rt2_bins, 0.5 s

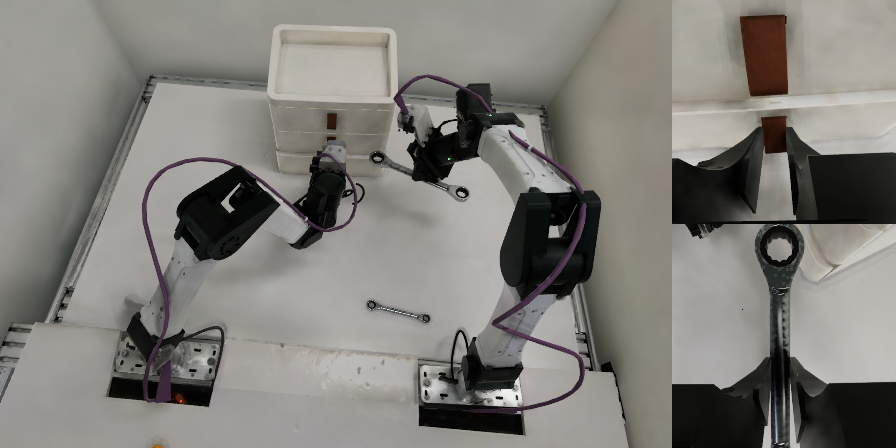R 420 -177 141, 25 59 -77, 92 -39 1, 17. L 470 18 60, 99 -1 -16, 0 -100 1, 18. Camera -123 -25 896, 46 2 -89, 8 -100 2

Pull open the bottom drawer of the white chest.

0 113 197 145 140 115 134 255 61 124 128 128 128 128 255
